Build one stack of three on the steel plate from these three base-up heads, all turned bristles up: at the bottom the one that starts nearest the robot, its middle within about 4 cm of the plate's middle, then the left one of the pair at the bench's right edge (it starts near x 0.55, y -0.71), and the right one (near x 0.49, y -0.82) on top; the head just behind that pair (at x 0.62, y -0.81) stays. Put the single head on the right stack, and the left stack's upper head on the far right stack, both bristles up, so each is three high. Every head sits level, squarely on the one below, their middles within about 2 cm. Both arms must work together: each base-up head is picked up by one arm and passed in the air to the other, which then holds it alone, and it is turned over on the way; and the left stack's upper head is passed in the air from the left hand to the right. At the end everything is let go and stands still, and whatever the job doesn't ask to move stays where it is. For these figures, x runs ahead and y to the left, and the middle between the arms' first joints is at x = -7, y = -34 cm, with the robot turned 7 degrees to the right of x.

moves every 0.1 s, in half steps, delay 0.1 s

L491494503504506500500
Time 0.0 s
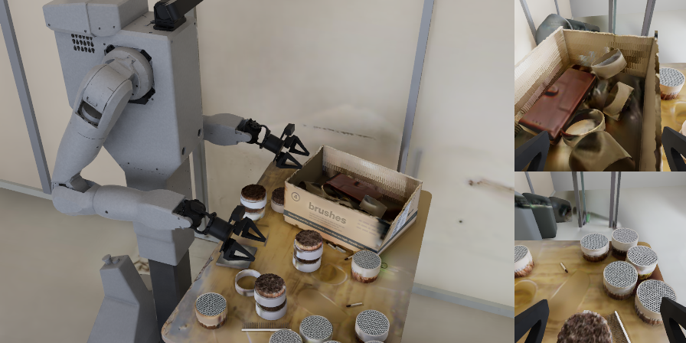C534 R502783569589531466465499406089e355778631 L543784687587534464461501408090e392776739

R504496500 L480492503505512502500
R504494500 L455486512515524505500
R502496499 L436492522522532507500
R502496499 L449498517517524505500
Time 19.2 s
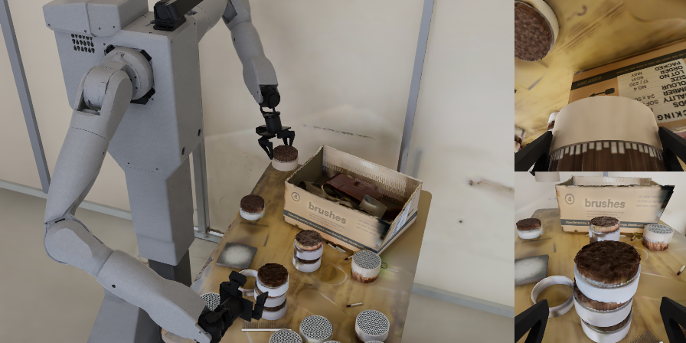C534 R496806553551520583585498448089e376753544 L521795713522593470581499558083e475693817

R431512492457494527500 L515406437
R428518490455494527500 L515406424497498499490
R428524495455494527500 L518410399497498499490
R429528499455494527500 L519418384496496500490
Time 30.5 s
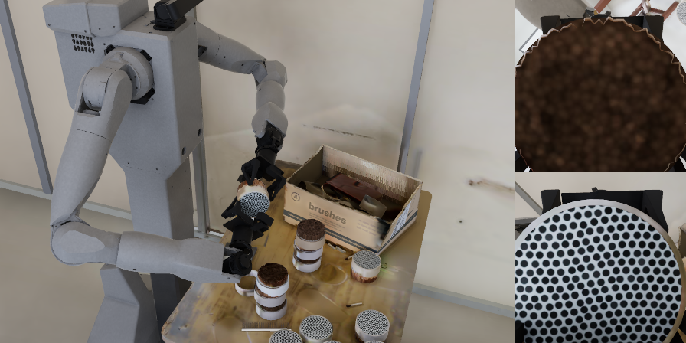C534 R494763598515474595572570507090e379758547 L501755599487525404574567508086e511742760

L496510501
L499508503
L499506503
R496504495 L501504502
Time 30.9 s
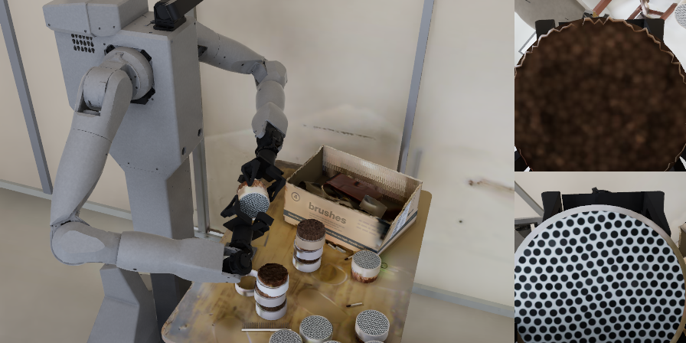C534 R494763598516474595571570507090e379758547 L501756599487526404574567508086e511742759

R490510491 L501502502
R482522481497500499500 L508498504
R476536475496500500500 L512492504502498499490
R492542460481496501500 L516504515511494502490
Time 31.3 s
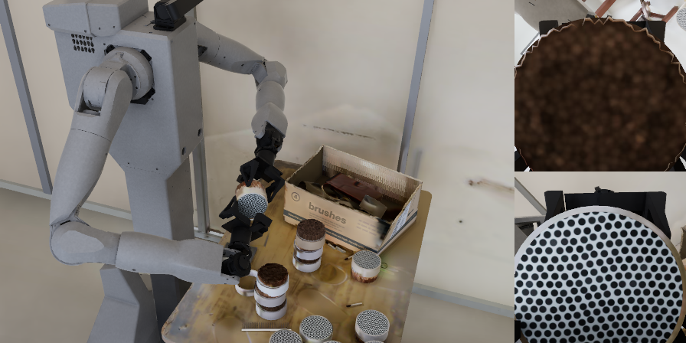C534 R492765597514473595573568508090e380756546 L499756599484527405573568507086e511742760

R508540452469492503500e527458452 L522518524519490506490
R541528444455490500500e559450442 L516542537531488510490
R566514435445490497500 L507556542539486513490
R584520439437488498500e595454452 L492556537538488516490
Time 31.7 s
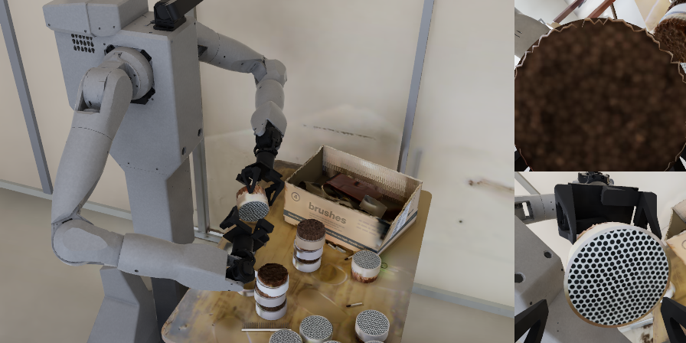C534 R496767588508493599574567499091e386750539 L501770607489552415567567532086e510741761

R588530444432486500500e606454457 L486548526534488517490
R596542441426486502500e616450461 L486552520537488518490
R605546433419484500500e629442463 L483554517537488518490
R617550425412482498500e641436467 L486554514537488518490e498524465
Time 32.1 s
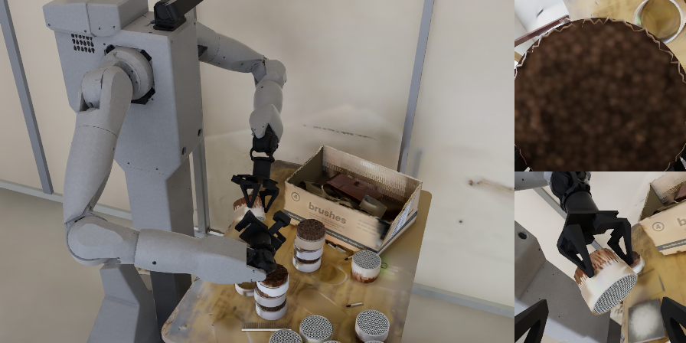C534 R503769584501514599575565490091e397745534 L498785615488572432557561555086e510742761

R629550416405482497500e653428471 L490554512537488518490e498526460
R637558409399480497500e664422477 L488558509537486518490
R644566404392478495500e673418483 L483564511537486518490
R647578396385476496500e678416492 L480566510537486518490
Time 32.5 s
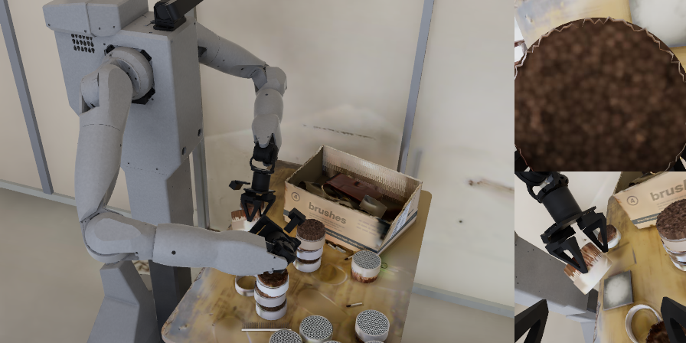C534 R514774579494540591577560478091e411740531 L496802623482590461544543579086e510747752

R653586390381474495500e684412500 L486564507539486518490
R653594384376474493500e683412509 L488562507539486518490
R652602380371472492500e682414518 L486562503539486518490
R646612376369470491500e674420525 L490560502533486515490
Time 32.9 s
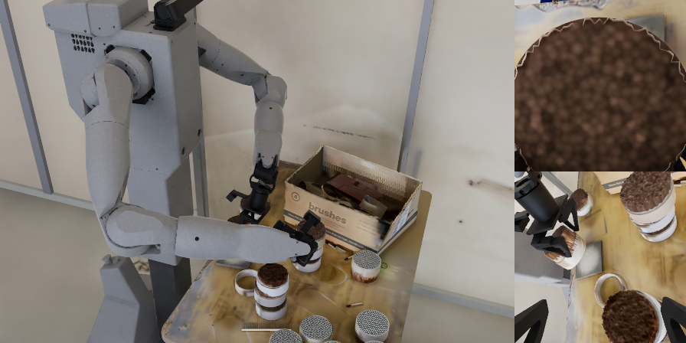C534 R523782575489562577579553469091e423735531 L492817628474596486534523591086e510751744

R640618376367470492500e667428536 L490554497531486514490e484530444
R626622379369470491500e654440541 L492542495526486512490e485526452
R613620386375470491500e638454549 L488536492521488511490
R593614399386470491500e615472551 L494518485511492507490
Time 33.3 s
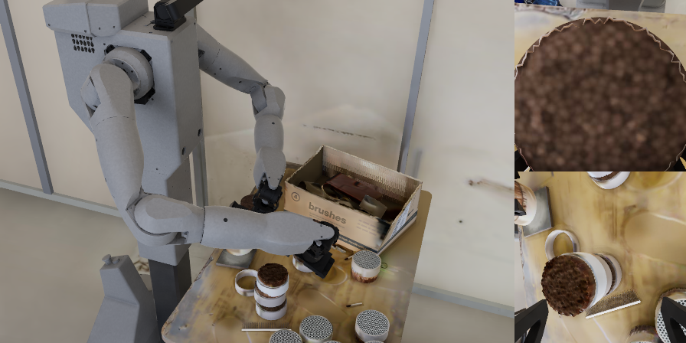C534 R536800564482592534585532458091e441729536 L490831632465593509527501596086e507756734

R573602420403474491500e590490554 L500506483505494502490
R547580455431480492500e560508546 L504492482498494501490
R518570474451486495500 L504488482496494501490
R500564472461490498500 L502486482496494501490e517484494
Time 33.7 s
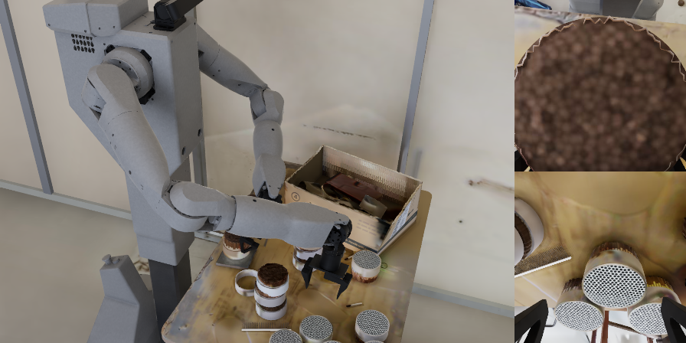C534 R547814556486598487592508461091e454727543 L489833632464592513526497596086e506757731

R498558467465494498500 L505486483496494501490e519482495
R499540475476496498500 L510484481495496498490
R501528480482496498500 L515480477493494498490
R500516483487496499500e495520510 L505488485
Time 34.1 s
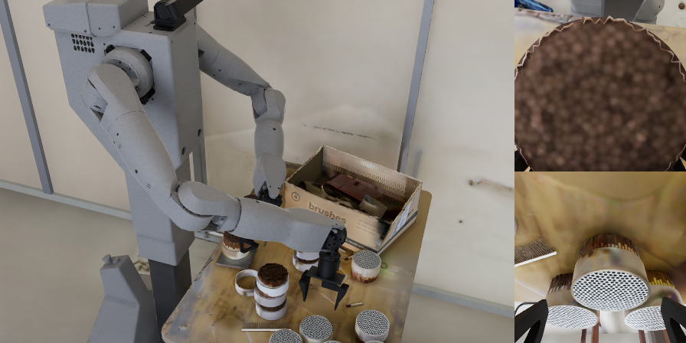C534 R546823553486594470593502463091e457730547 L490832630463592511524499597086e508756731

R501512485490498497500e492520507
R495516487493498498500
R493518486494498500500
R494514483493498498500
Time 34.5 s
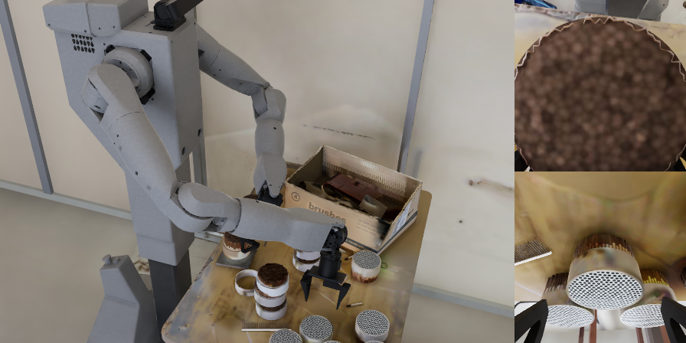C534 R547822553487594468593501463091e457732548 L489832630463592510524499597086e508755731

R498512484493500498500
R498510488
R497506492
hold
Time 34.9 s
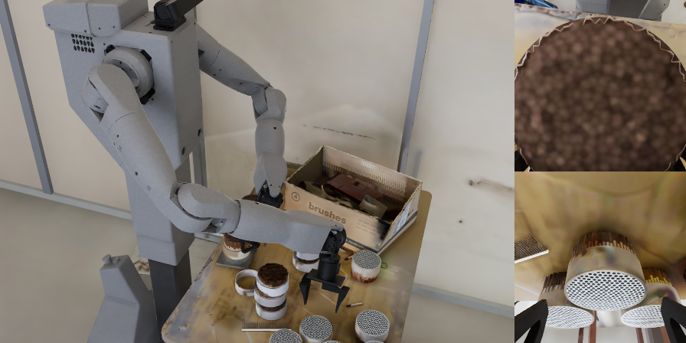C534 R546824551487593466593500463091e456732548 L489832630463592510524499597086e508755731

hold
hold
R502510499 L500504500
R502520499 L500508500
R501544502 L500520500
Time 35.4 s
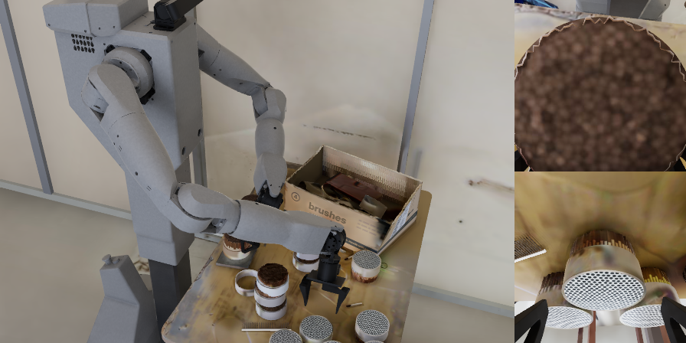C534 R547825550487593465593499463091e457734549 L490832630463592510523499597086e508755730

R500562504 L499528498
R494568502 L497530499
R492562503503502501500 L496526500
R493544492 L494520500
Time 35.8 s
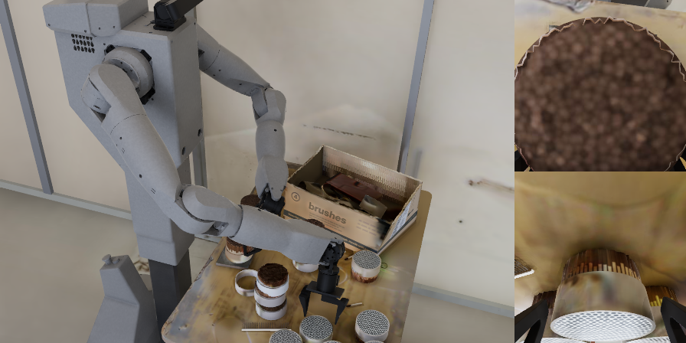C534 R546837549487593465593499463091e457738554 L491836629463593509523499597086e508756730

R491528482 L494514500
R490514480 L494508500500502500514
R492508477e489510500 L496506500499502498505
R494502483e489510500 L496504500500502500505
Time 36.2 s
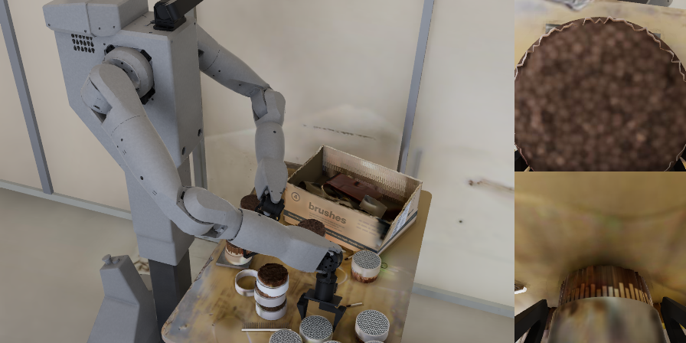C534 R546841547488593466593499463091e457741556 L491837629463592509523499597089e508756729

R490504485 L496504500
R490506489499500503480 L496504501
R495504493501500502480 L496504501
R497502499501500502487 L496504501
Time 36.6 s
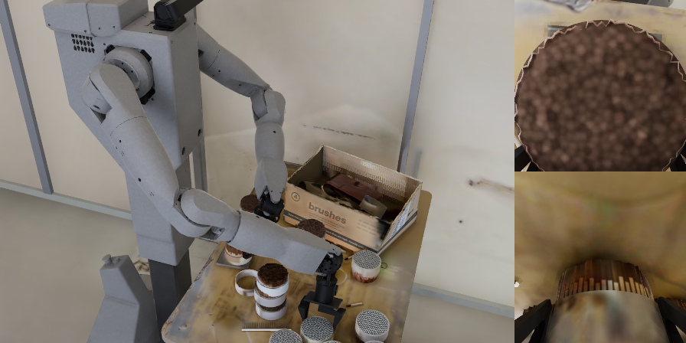C534 R545841545488593465593498463084e456742556 L491837629463592509523500597090e508756729

R497500497500500500488 L496504501
R497502497500500500488
hold
R497502497
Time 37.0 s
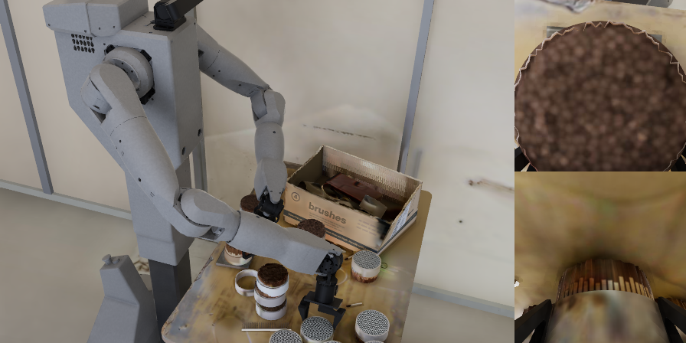C534 R545841545488593466593499463083e456742556 L490837629463592510523499597090e507756729

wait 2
R499496503 L502500499
R500490506 L506502498
R504470516 L510504498
R507452525 L516504496
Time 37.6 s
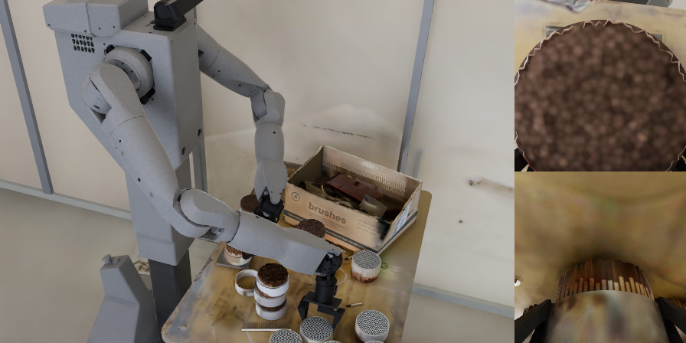C534 R544841546487593466593499463083e456741555 L490838629463592510524499597090e507757729

R513432536 L521490494
R528412535 L527474492
R530404529502498489490 L528446494
R528406524507498485490 L532422495
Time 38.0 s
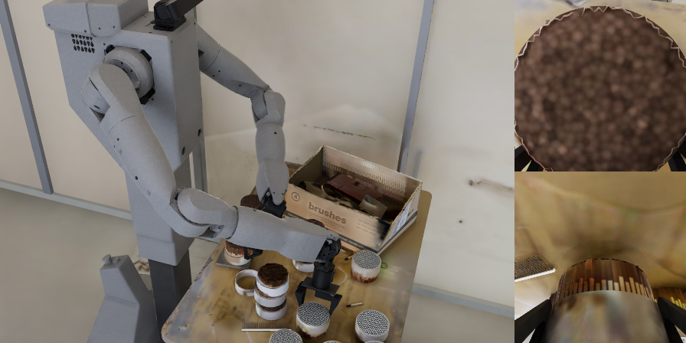C534 R544829554487593467593500464083e453737549 L492835628462592510525499597090e509755728

R513414519513496478490e453486453 L539404496
R508420516517496472490e435496452 L550400507496498500500
R500422513518494468490 L556392513488494507500
R488430519520494469490 L562384518480490514500e539440565
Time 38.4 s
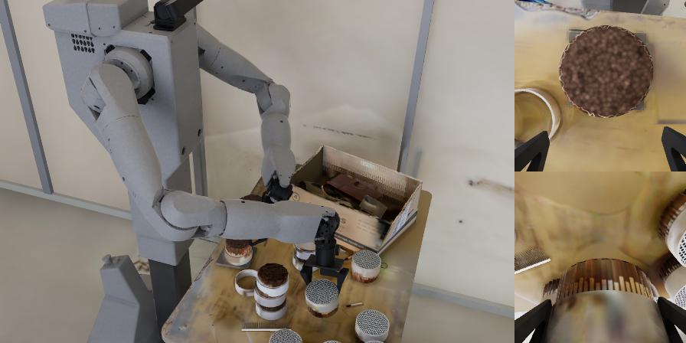C534 R549811558507597477593486466083e444734540 L498815627459591505524505597090e514749733

R483428528524492468490 L568380524473488520500e532438580
R485420529525492463490 L576376525468486523500
R480416533525492463490e403512470 L575372523464484524500
R479414535526492461490e404516476 L565378527465484526500
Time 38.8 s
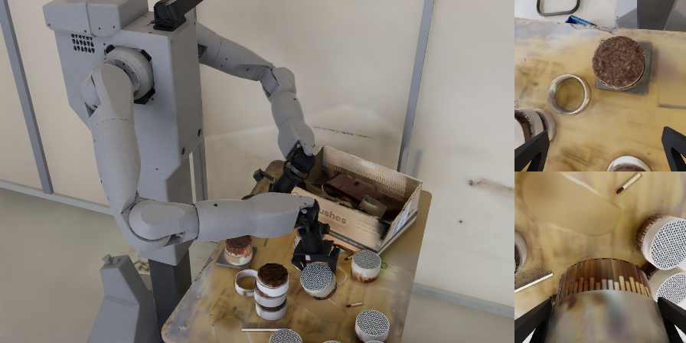C534 R545799564527596493590472466083e429735533 L508793629446583485514527595090e518740744

R475416548529490457490 L561380522465486528500
R462416559531488457490 L561380520465486528500
R456426559530488459490 L556386513469486524500
R466450536519494472490e426504491 L536436512483490511500
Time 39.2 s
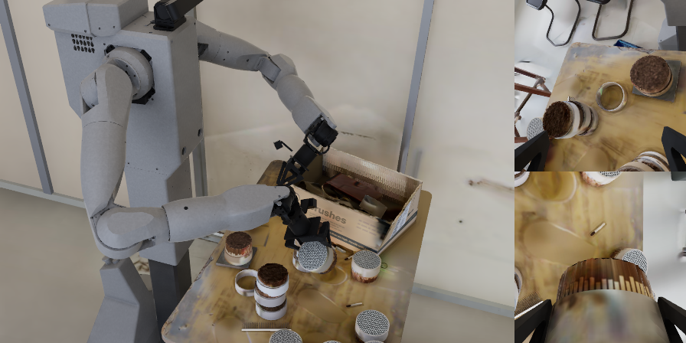C534 R542782572553584512581454465083e413736529 L518768632433563460498552586090e518734755

R469450537517494472490 L531444510485492510500e492500518
R481460528514496480490 L517464506490496508500e490508508
R477454541517492477490 L509470501493496509500
R481462530514494480490 L502500506
